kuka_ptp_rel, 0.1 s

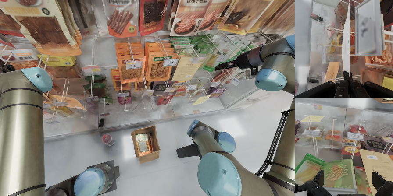R joints 45 -128 111 -96 -70 -42, 374 -420 854, 50 0 -87, -3 100 -2, 87. L joints 99 -102 102 -117 -84 103, 478 612 817, 43 18 -89, 90 -7 42, 1. Camera 24 160 1314, 45 -20 -87, -25 -96 9

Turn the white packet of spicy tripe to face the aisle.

L: PTP_REL {A1 0.18, A2 -0.47, A3 0.35, A4 0.11, A5 -0.08, A6 0.17}
L: GRIP(0.0)
